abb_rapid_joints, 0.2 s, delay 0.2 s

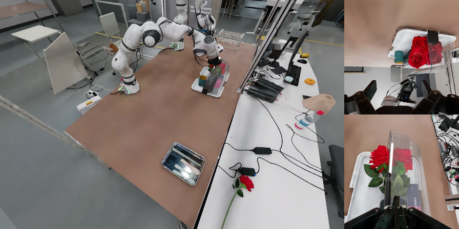R joints 25 41 9 -80 28 146 -84, 678 -22 205, 20 55 -81, 97 2 26, 0. L joints -3 -1 -1 -147 -92 122 -39, 484 324 217, 30 -86 -42, 94 33 0, 88. Camera 854 -1161 861, -30 51 -80, 87 50 -1
T_ROB_R: MoveAbsJ [25.3,40.8,9.4,-80.2,27.8,145.7,-83.6], vmax, fine, tool0;
T_ROB_R: g_MoveTo 0.3;
T_ROB_L: MoveAbsJ [-2.6,-1.1,-0.7,-146.8,-91.7,122.0,-39.1], vmax, fine, tool0;
T_ROB_L: g_MoveTo 88.4;

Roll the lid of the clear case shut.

T_ROB_R: MoveAbsJ [28.0,35.3,7.9,-88.6,26.2,148.8,-80.8], vmax, fine, tool0;
T_ROB_R: g_MoveTo 0.0;
T_ROB_L: g_MoveTo 88.2;
